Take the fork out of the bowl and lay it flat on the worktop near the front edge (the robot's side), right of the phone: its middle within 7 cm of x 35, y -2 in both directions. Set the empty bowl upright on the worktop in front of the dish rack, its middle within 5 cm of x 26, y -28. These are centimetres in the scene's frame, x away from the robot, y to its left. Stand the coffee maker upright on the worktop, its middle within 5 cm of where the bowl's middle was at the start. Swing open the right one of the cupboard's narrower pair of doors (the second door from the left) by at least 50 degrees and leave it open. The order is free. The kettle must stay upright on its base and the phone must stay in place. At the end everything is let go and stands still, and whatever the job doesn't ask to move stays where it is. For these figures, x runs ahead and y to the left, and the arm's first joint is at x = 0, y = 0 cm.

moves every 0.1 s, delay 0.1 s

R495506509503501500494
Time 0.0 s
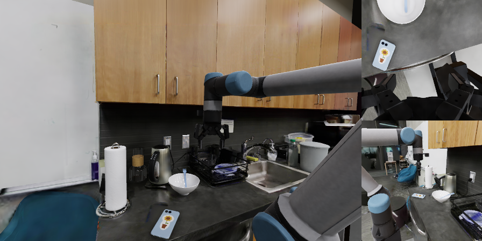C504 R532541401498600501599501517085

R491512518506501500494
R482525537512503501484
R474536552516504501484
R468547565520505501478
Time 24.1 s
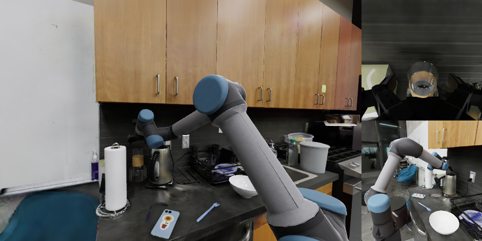C504 R429555482466566566589500546084

R491547521490500495500
R492542521494501497500
R493536519496501498500
R495529516
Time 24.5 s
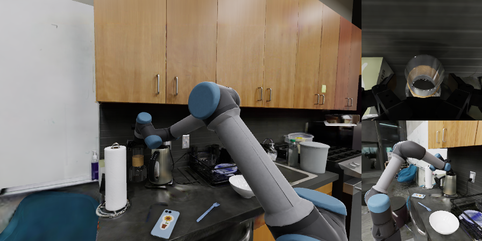C504 R427565486469573561589500546084

R496523513
R498515510500500500460
R500509507500500500460
R501505506500500501460
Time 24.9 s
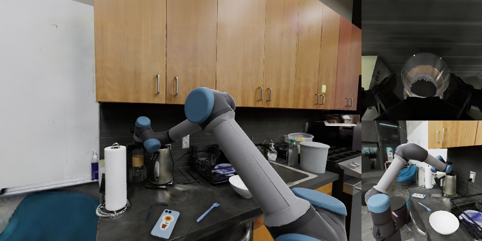C504 R426570488469574560589499546084

R501503504
R501502504500500500460
R501502503500500500460
R501494501500500500460
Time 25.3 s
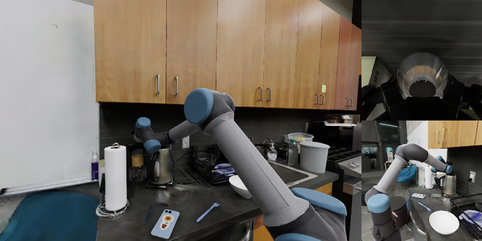C504 R426570489469573561589500546066

R501487498500500500460
R500477496
R500467493
R500468494
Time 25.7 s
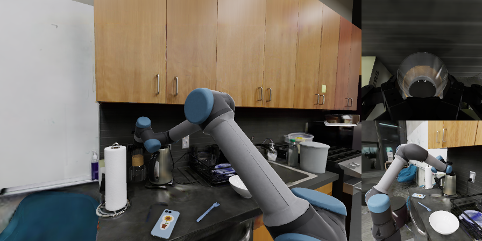C504 R426569489469574560589500546066

R499473495
R499480496
R499485497
R499488498
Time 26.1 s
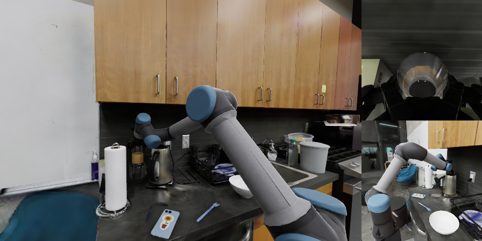C504 R426565488469574560589500546066

R499489498
R499490498
R499492498
R499495499
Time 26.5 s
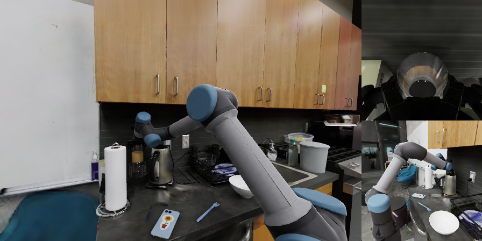C504 R426563488469573560589500546066

hold
hold
R500502501
R500503501
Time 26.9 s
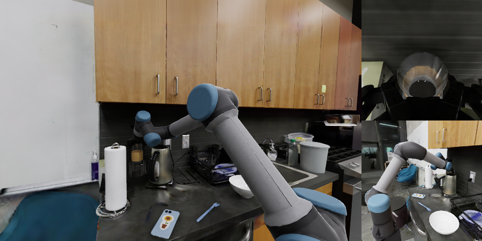C504 R426562487469573561589500546066

R500503501
R500503500
R500503500
R500503500
R500503500
R500503500
R500502500
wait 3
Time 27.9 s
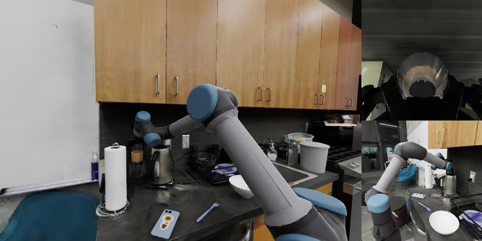C504 R426562487469573560589500546066

hold
R502497493501500501490
R504493485
R507483467504500502490
R510473451507500503490
R513464438509500504490
R515458431510500505490
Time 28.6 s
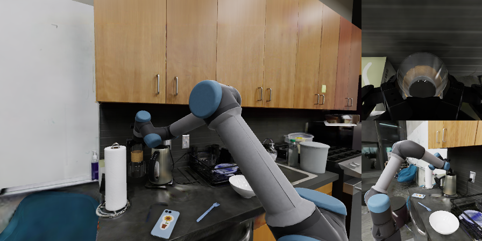C504 R428559479468571563589500546066

R516453428510501506490
R517450427510501506490
R518444427510501506490
R520439426509501506490
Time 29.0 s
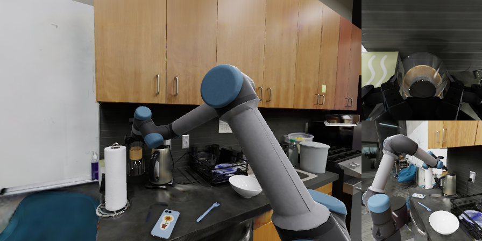C504 R432549463465564568589500545066

R522434430509501505490
R525430435508501505490
R530427442506501504490
R535426448505500504490
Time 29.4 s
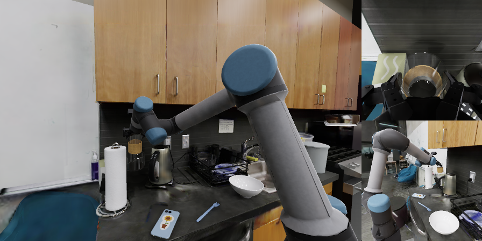C504 R437534446463558573589500545066

R546429455503500502490
R555432461
R566445470499501500490
R575457478497501498490
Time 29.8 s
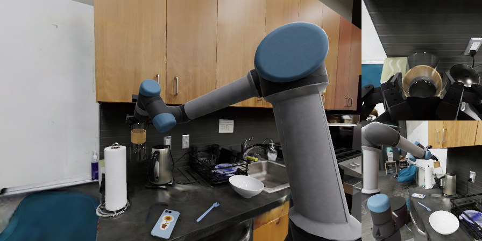C504 R448517436462556574589501545066

R583478488495501497490
R589495497494500496490
R589517506493500496490
R587533512492500495490
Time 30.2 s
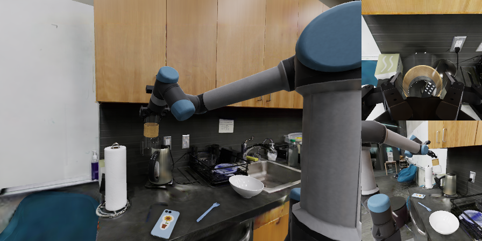C504 R467513434464560572590500544066

R582550519492500495490
R578563525491500495490
R570575529491500496490
R564583532492500496490
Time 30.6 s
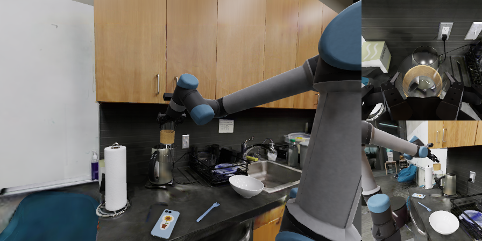C504 R486525440467567567590500544066

R555590532493500497490
R548595531494500497490
R537590525495500498490
R528584520496500498490
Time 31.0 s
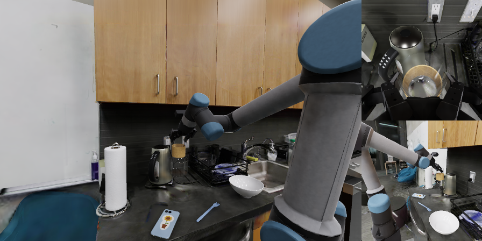C504 R499547448469572563590500545066

R519569513
R513557508
R508543505
R505533503
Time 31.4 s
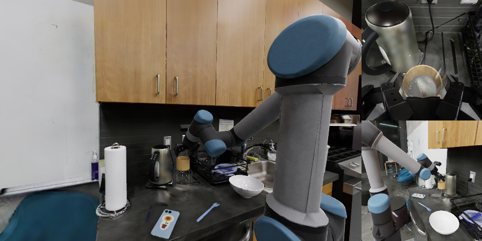C504 R503563451470573561590500545066

R503521501
R502513501
R502507500
R502503500
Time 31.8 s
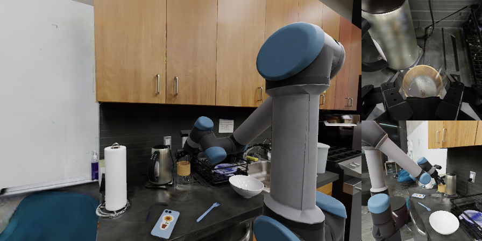C504 R503568451470573561590500545066

R502501500
R501501500
hold
hold
hold
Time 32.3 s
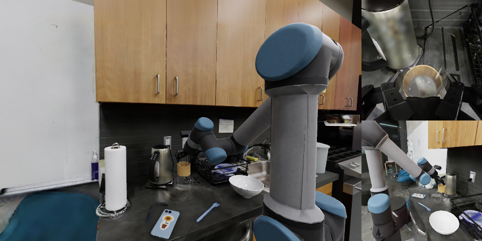C504 R504569451470573561590500545066

hold
R500499501500500500519
R500499501500500500519
R500499500500500500519
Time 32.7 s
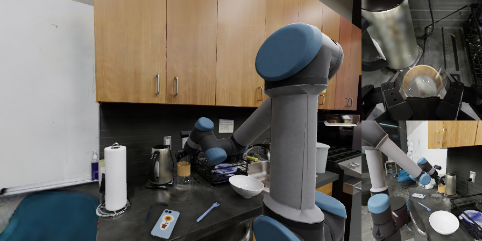C504 R504569451470573561590500545066

R500499500500500500519
R502489496500500500517
R503478492
R506455486
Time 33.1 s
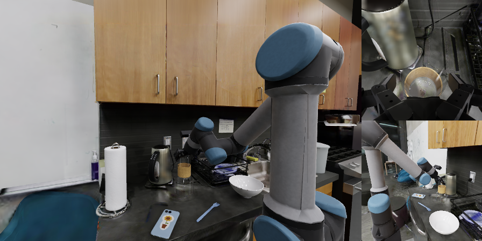C504 R504568451470573561590500545085

R508436481
R507419478500499500494
R506407476500499500494
R503400476499498500488
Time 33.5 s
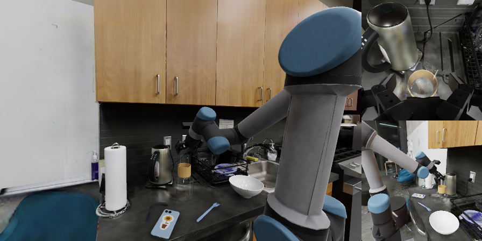C504 R506552447470573561589500545085

R500396476499497500488
R498393478499496500485
R496392479499495500486
R495392480499495500484
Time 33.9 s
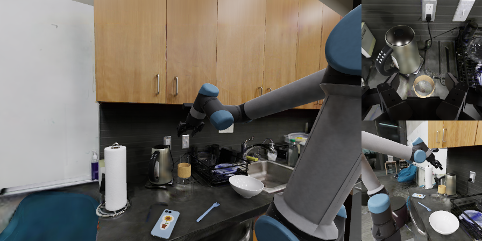C504 R506527442469574560588500547073

R494392482499495500485
R493391484499495500485
R493391487499496499487
R492391490500496499488
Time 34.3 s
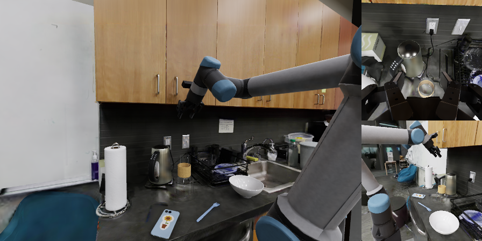C504 R505501439466574558587500550058

R492391493500496499490
R491393497500497500492
R491395500499497500493
R492406503
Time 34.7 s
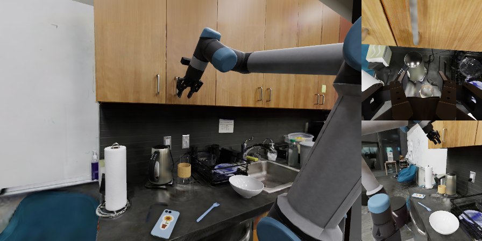C504 R503474438465574558585500552048

R492417504
R494434504
R495448505
R496466503
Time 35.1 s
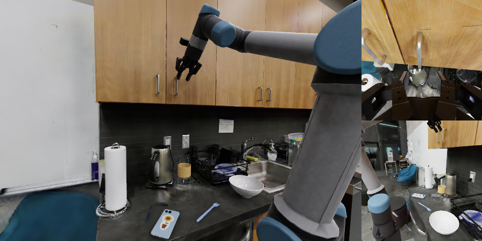C504 R501455439464574557585500553046

R497480502
R498490501
R498496500
hold
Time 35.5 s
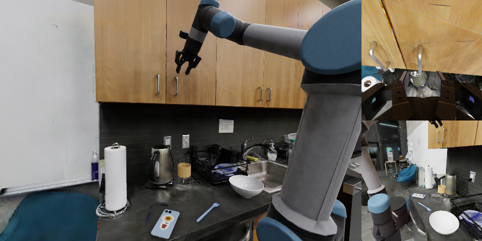C504 R501450440464574557585500553046

hold
hold
hold
hold
